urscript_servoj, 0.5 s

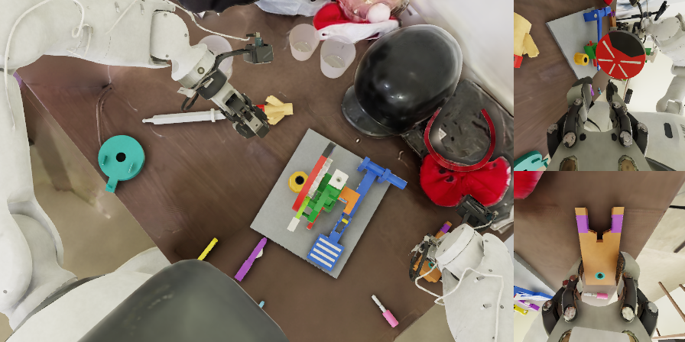R joints 11 -62 -46 -71 41 25 42, 483 -234 17, 7 1 -100, 7 -100 0, 57. L joints -24 -40 62 -88 -73 -36 -38, 404 183 166, 9 -86 -50, -6 -51 86, 23. Camera 203 -3 1264, 13 12 -98, 69 -72 0
servoj([0.1977, -1.0832, -0.7978, -1.2373, 0.7135, 0.4338, 0.7280]) # right
rq_move(135) # right
servoj([-0.4157, -0.6971, 1.0870, -1.5342, -1.2675, -0.6248, -0.6664]) # left
rq_move(205) # left

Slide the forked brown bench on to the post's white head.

servoj([0.2714, -1.0569, -0.7941, -1.2987, 0.7090, 0.4607, 0.7692]) # right
rq_move(222) # right
